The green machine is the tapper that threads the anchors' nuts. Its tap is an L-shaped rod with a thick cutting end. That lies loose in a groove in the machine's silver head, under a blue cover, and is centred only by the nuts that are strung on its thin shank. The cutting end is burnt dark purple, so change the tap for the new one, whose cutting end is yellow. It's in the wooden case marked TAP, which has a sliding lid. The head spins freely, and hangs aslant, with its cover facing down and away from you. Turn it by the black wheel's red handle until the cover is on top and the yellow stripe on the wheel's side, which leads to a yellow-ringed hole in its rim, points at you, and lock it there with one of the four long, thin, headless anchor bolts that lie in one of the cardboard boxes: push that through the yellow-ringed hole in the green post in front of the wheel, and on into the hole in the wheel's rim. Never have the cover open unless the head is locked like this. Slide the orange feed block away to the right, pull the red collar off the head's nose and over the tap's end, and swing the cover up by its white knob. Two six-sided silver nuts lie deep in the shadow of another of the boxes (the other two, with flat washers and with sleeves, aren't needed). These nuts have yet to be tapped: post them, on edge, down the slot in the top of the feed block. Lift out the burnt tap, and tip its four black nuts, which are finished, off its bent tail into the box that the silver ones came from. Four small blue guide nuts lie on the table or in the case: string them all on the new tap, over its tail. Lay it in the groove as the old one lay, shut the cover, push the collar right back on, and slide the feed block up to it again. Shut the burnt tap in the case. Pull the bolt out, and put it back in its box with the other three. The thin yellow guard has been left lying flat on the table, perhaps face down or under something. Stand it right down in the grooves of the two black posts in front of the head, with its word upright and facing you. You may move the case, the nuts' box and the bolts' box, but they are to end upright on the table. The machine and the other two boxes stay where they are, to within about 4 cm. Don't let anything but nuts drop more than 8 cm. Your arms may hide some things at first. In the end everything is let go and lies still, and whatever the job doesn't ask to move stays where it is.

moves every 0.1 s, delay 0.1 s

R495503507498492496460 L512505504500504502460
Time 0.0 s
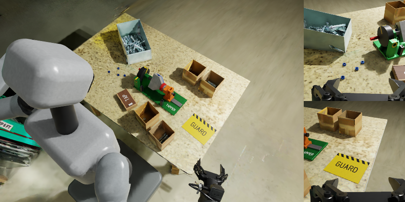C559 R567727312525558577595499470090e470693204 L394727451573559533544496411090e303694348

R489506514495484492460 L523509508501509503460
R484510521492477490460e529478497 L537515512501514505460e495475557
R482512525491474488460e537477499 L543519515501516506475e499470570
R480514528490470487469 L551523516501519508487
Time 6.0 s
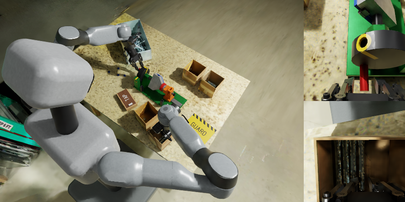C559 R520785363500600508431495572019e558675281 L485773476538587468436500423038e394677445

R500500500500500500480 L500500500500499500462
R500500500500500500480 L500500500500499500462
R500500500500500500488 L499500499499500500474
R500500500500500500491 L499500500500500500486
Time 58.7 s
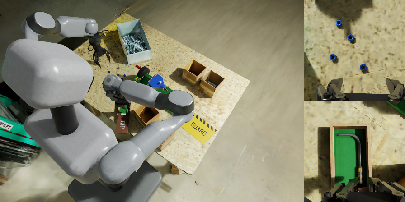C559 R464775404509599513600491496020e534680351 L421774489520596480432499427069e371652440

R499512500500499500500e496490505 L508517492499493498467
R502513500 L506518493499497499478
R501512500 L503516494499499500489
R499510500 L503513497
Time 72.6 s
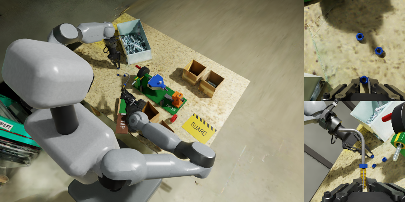C559 R458754430463531588571570505010e552707303 L441786493516595474416499447015e390670445

L500500500500500500487
L500500500500500500487
L500500500500500500487
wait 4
L498491503
L497482505
L501468497501499496490
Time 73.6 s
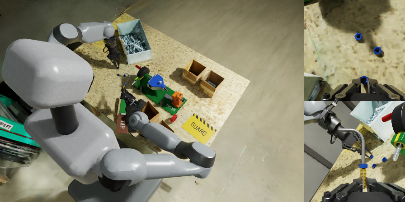C559 R458754430463531588571570505010e552707303 L440784493515595474416499447014e389669445

L505460487501499492490
L508457468500498487490
L513457454500497483490e426477483
L514456446499498482490e422488477
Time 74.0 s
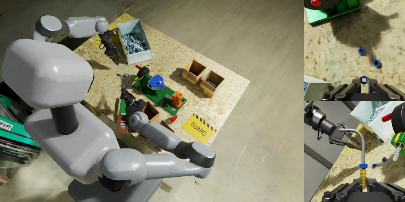C559 R458754430463531588571570505010e552707303 L442769488529593477419511443014e373659441

L519453444499499481490
L520452446501498481490
L517453446501498481490
L517454446500498481490
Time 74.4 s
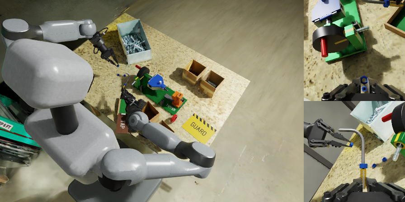C559 R458754430463531588571570505010e552707303 L448751468553582480428532439014e344659430

L517454447500498481490
L515457452501499483490
L514460456501499484490
L515476470501499489490
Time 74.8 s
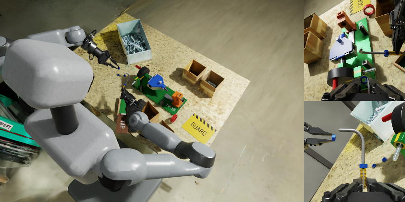C559 R458754430463531588571570505010e552707303 L453734450572567483440549436014e325672417

L516492481501500494490
L509500492
L502503495
hold
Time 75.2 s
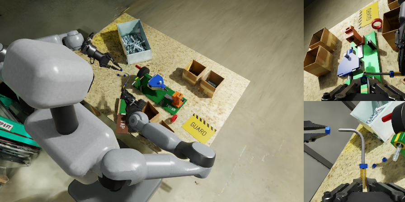C559 R458754430463531588571570505010e552707303 L458730443578561485445554436014e321677414

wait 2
L504502496
L507502493
L508502491
L508503492
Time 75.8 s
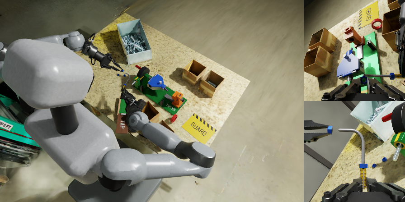C559 R458754430463531588571570505010e552707303 L459731442578561485445554437014e322676415

L507505495
L506507497
L506507499
L506507500
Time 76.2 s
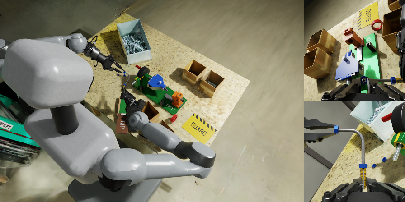C559 R458754430463531588571570505010e552707303 L462733441578561485445554437014e324673417

L506508500
L506508500
L503505500
hold
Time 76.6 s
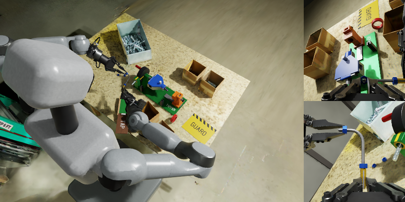C559 R458754430463531588571570505010e552707303 L465735441578561485445554437014e327670419

hold
hold
L500500500499500500514
L500500500499500500513
L499500500500500500511
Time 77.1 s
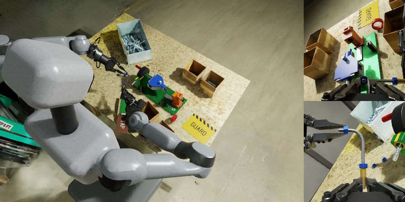C559 R458754430463531588571570505010e552707303 L465736441578561484445554436019e327669420

hold
hold
hold
hold
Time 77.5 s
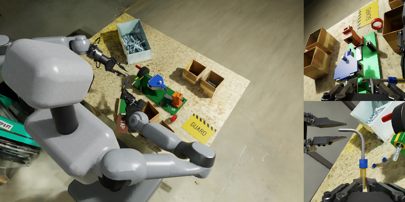C559 R458754430463531588571570505010e552707303 L465736441578561484445554436025e326670419

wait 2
L494493499
L488486498
L482496512499499505500
L478510525498499511500
L476528540497498517500
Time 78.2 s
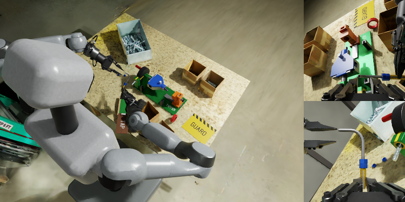C559 R458754430463531588571570505010e552707303 L459735442574565483442549435025e325672418

L477539546497497520500
L476548547496497522500
L477549546496496521500
L478550547497496521500
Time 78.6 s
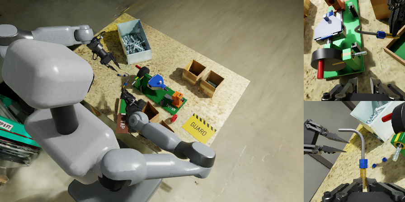C559 R458754430463531588571570505010e552707303 L450750459554582481433528431025e339660428

L478550546497496522500
L481547544498496520500
L483543541499495518500e554512521
L490536525500496512500e536516514
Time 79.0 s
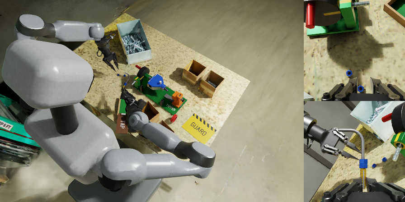C559 R458754430463531588571570505010e552707303 L442769475529593479431505427025e362656438

L500529511500498505500
L504522501
L504517499
L505513498
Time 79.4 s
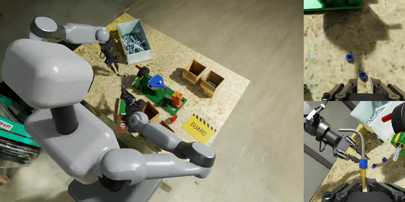C559 R458754430463531588571570505010e552707303 L441780479522595479433499426025e371661442

L505512498
L505511498
L505511498
L504506499
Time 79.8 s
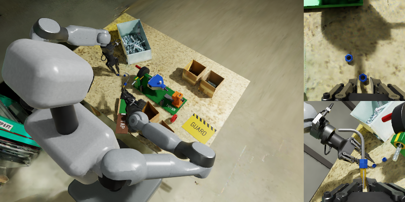C559 R458754430463531588571570505010e552707303 L442785478522595479433499425025e373663443

L502502499
L502500500
L502500500
L502500500
L502500500
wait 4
L501500500500500500475
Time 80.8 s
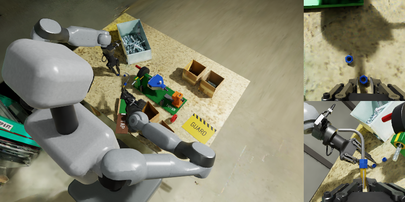C559 R458754430463531588571570505010e552707303 L442786478523595479433500426025e374663443

L500500500500500500475
L500500500500500500484
L500500500500500500487
L500500500500500500487
